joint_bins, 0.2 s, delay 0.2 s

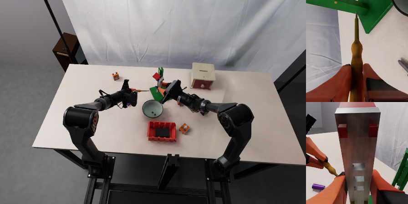R joints 28 105 -49 -33 -45 12, 388 6 208, 63 76 -19, 78 -61 14, 28. L joints -9 97 -41 59 -26 35, 401 164 136, 70 -45 -56, -59 8 -81, 15. Camera -193 48 943, 54 0 -84, 2 -100 2

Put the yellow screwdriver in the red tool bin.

130 124 129 151 137 118 0 105 122 123 111 155 123 0
